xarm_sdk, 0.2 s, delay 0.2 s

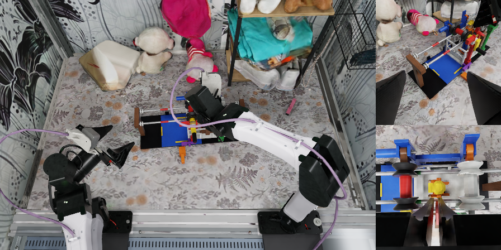R 335 -43 175, 78 8 -62, 8 -100 -3, 7. L 212 222 236, 79 -62 2, -62 -79 -1, 89. Camera -157 -10 963, 49 3 -87, 1 -100 -3
right.set_servo_cartesian([335.4, -42.6, 174.7, -177.6, -51.5, 2.4])
right.set_gripper_position(64)
left.set_servo_cartesian([212.3, 221.8, 235.7, -25.3, -88.9, 167.1])
left.set_gripper_position(841)

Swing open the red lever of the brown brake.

right.set_servo_cartesian([328.5, -44.6, 175.6, -179.2, -50.5, 3.6])
right.set_gripper_position(63)
left.set_servo_cartesian([212.3, 221.8, 235.6, -25.0, -88.9, 166.8])
left.set_gripper_position(850)
